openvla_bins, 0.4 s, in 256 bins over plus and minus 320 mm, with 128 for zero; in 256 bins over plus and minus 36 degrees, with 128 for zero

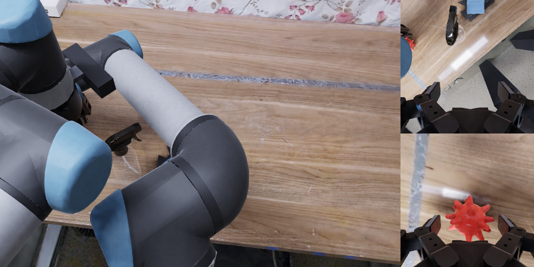R -342 -27 1013, 0 55 84, 99 -9 6, 85. L -209 22 670, -1 52 85, 68 63 -38, 85. Camera 877, 0 -54 -84

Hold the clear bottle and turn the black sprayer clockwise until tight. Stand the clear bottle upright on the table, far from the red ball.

128 123 121 128 128 128 255 128 128 128 128 128 128 255
